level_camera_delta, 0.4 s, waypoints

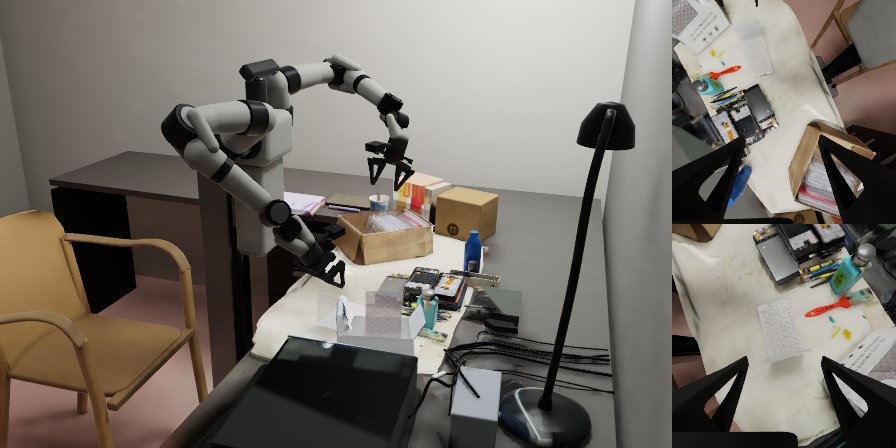R -18 702 1515, 42 82 39, 69 0 -73, 89. L 142 540 1816, -30 91 -28, -67 1 74, 89. Camera 846, 0 34 94, 100 0 0

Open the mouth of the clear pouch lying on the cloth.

R500507496497529509492 L500500500
